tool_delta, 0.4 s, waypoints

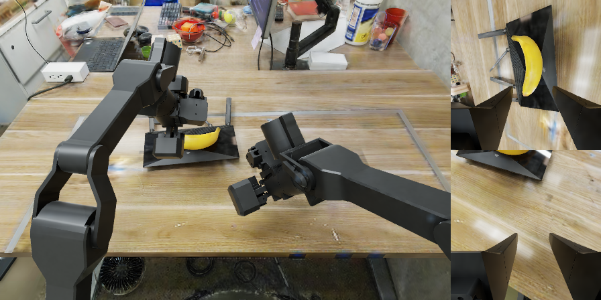R 75 525 391, -25 83 50, 89 0 45, 43. L -118 478 539, 9 87 48, -4 49 -87, 55. Camera 622, -1 72 69, 100 1 0

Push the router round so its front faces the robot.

done
